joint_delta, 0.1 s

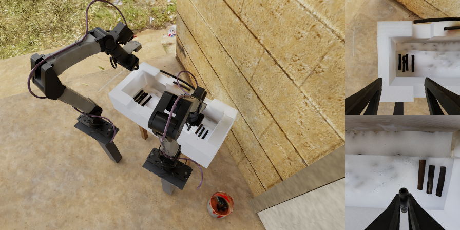R joints 2 85 35 -28 0 5, 254 -201 471, 22 1 -98, -5 -100 -2, 10. L joints -12 71 68 -61 -3 -6, 280 158 669, 42 -4 -91, -10 -100 0, 60. Camera -252 -374 1401, 45 26 -85, 50 -87 0

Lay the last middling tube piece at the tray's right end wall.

R482484491547516498498 L500500500500500500499
